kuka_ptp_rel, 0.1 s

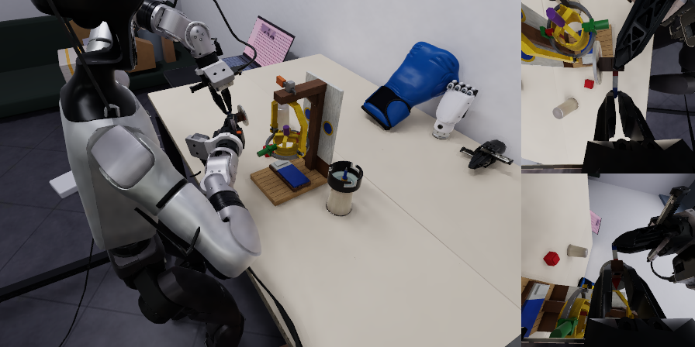R joints -41 -49 68 -38 -56 23 3, 246 57 183, 53 85 0, -15 10 98, 16. L joints -133 80 -109 -31 -64 44 -42, 251 106 188, 19 -31 -93, -98 1 -21, 6. Camera -11 -546 585, 36 67 -65, 88 -48 -1

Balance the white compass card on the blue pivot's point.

R: PTP_REL {A1 -0.27, A2 0.08, A3 0.17, A4 -0.86, A5 -0.13, A6 0.79, A7 2.19}
R: GRIP(0.0)
L: PTP_REL {A1 -0.18, A2 0.11, A3 0.26, A4 -0.79, A5 -0.68, A6 0.24, A7 1.04}
L: GRIP(0.0)
